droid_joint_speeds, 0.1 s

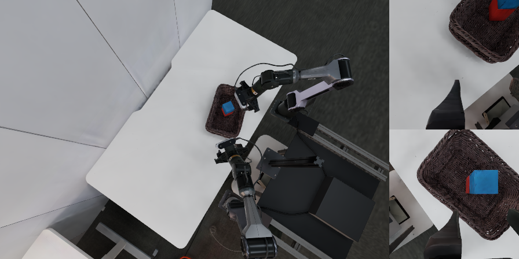R joints 30 75 -52 4 56 -27, 228 -157 210, 15 22 -96, 82 -57 0, 77. L joints -55 72 -36 5 31 -24, 170 85 185, 30 -34 -89, -58 -80 11, 77. Camera 269 247 1129, 10 -17 -98, -85 -52 0

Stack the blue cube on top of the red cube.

[-0.01, -0.10, 0.08, 0.00, 0.02, 0.00, 0.22, 0.00, 0.00, 0.00, 0.00, 0.00, 0.00, 0.22]
